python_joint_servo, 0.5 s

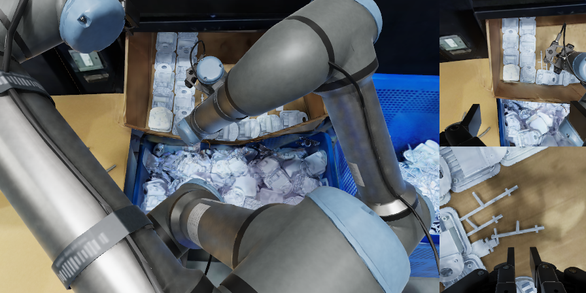R joints -45 -130 -106 -12 70 -23, 635 96 15, 49 0 -87, 78 -45 44, 17. L joints -44 -53 -109 -84 70 40, 374 281 485, 52 3 -86, 1 -100 -3, 88. Camera -146 22 856, 55 5 -83, 5 -100 -3
right.servo_j([-0.790, -2.269, -1.857, -0.211, 1.222, -0.405])
right.gripper.move(0.017)
left.servo_j([-0.774, -0.916, -1.911, -1.464, 1.216, 0.707])
left.gripper.move(0.088)

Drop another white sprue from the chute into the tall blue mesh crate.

right.servo_j([-0.786, -2.301, -1.823, -0.213, 1.220, -0.402])
